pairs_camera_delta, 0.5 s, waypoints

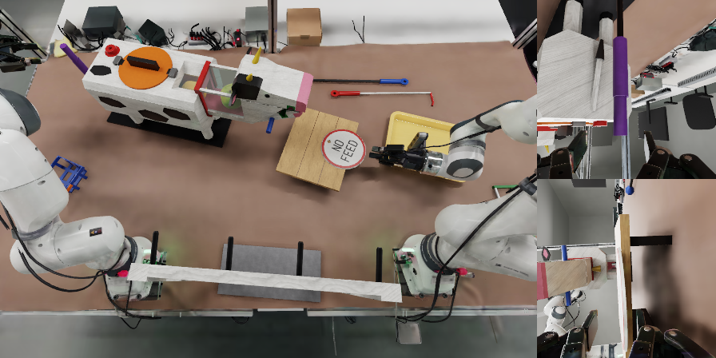R 404 -101 1030, -95 -21 22, 13 39 91, 40. L -774 -420 891, 83 -22 51, -42 -85 32, 59. Camera 1040, -2 -35 -94

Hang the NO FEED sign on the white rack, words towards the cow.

R: position x=-11 y=-5 z=+10 rotation rx=+0.1 ry=+0.8 rz=+0.1 grip=-1 | L: position x=+0 y=+0 z=+0 grip=-1
